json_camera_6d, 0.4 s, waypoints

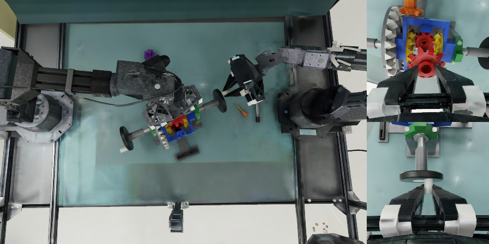R 142 -98 703, -57 36 74, -39 -91 14, 12. L -24 -21 635, 3 20 98, 87 -49 7, 28. Camera 797, 2 -16 -99
{"right": {"position": [0.142, -0.098, 0.703], "rotation": [-0.726, 0.210, -0.655, -0.389, -0.911, 0.139], "gripper": 0.012}, "left": {"position": [-0.024, -0.021, 0.635], "rotation": [-0.490, -0.850, 0.192, 0.871, -0.486, 0.071], "gripper": 0.028}}

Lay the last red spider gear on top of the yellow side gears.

{"right": {"position": [0.142, -0.098, 0.703], "rotation": [-0.727, 0.210, -0.654, -0.389, -0.911, 0.140], "gripper": 0.010}, "left": {"position": [-0.027, -0.019, 0.647], "rotation": [-0.499, -0.848, 0.179, 0.867, -0.489, 0.095], "gripper": 0.024}}
